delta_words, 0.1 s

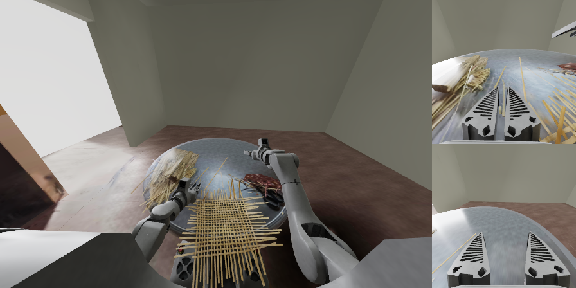R 275 449 753, 2 44 90, 100 -1 -2, 119. L -111 577 570, 24 39 89, 96 0 -27, 21. Base. Camera 592, 0 46 89, 100 -1 0

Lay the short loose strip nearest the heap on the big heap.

L down 4 near 2 tipnear 1 close 6 B500500500
